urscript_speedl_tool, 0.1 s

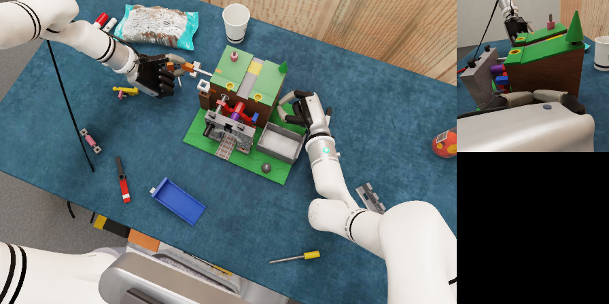R 122 668 328, -91 23 35, 39 13 91, 0, tips -4 84 121, -1 110 126, -9 86 77, -27 86 72, -46 90 69. L -109 661 435, 96 0 26, 1 100 0, 21, tips -2 73 133, 0 119 140, 10 86 85, 28 87 81, 46 93 78. Camera 767, 0 95 30, 100 0 0

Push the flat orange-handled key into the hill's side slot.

speedl(in_tool([0.023, 0.008, -0.015, -0.01, 0.01, -0.02]), a=5) # right
rq_move(255) # right
set_thumb([0.000, 0.000, 0.000]) # right
set_index([0.000, 0.000, 0.000]) # right
set_middle([0.000, 0.000, 0.000]) # right
set_ring([0.000, 0.000, 0.000]) # right
set_little([0.000, 0.000, 0.000]) # right
speedl(in_tool([0.000, 0.000, 0.000, 0.00, 0.00, 0.00]), a=5) # left
rq_move(255) # left
set_thumb([0.000, 0.000, 0.000]) # left
set_index([0.000, 0.000, 0.000]) # left
set_middle([0.000, 0.000, 0.000]) # left
set_ring([0.000, 0.000, 0.000]) # left
set_little([0.000, 0.000, 0.000]) # left
